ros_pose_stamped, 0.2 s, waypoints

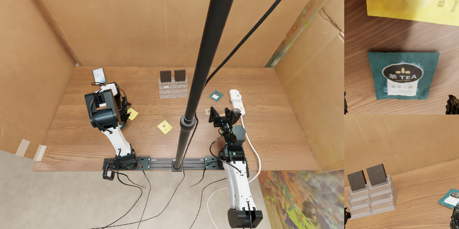R 242 -220 202, 99 15 -3, 13 -93 -35, 86. L 262 361 50, -24 13 -96, -50 -86 0, 85. Camera -170 41 899, 48 -1 -88, -1 -100 1
right_pose: {position: {x: 0.2423, y: -0.2201, z: 0.2022}, orientation: {x: -0.714, y: 0.073, z: -0.674, w: 0.175}}
right_gripper: {position: 0.0856}
left_pose: {position: {x: 0.2623, y: 0.3613, z: 0.0500}, orientation: {x: -0.956, y: 0.258, z: 0.133, w: 0.034}}
left_gripper: {position: 0.0845}

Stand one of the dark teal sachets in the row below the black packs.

right_pose: {position: {x: 0.2423, y: -0.2201, z: 0.2023}, orientation: {x: -0.713, y: 0.073, z: -0.675, w: 0.175}}
left_pose: {position: {x: 0.2615, y: 0.3584, z: 0.0263}, orientation: {x: -0.957, y: 0.254, z: 0.138, w: 0.030}}
left_gripper: {position: 0.0856}
